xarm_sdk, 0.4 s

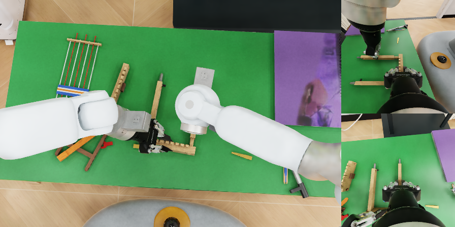R 516 -50 272, 26 -3 -96, -10 -100 0, 14. L 397 18 280, -6 -57 -82, -100 9 1, 20. Camera 172 -2 1461, 26 2 -97, 9 -100 0
right.set_servo_cartesian([516.2, -49.8, 271.5, 179.7, -15.3, -5.6])
right.set_gripper_position(117)
left.set_servo_cartesian([396.9, 17.5, 280.3, 179.5, -34.8, -95.2])
left.set_gripper_position(167)

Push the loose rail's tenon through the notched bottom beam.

right.set_servo_cartesian([500.1, -48.0, 270.7, 179.7, -14.8, -5.5])
right.set_gripper_position(0)
left.set_servo_cartesian([398.9, 19.5, 279.4, 179.7, -34.5, -94.9])
left.set_gripper_position(0)
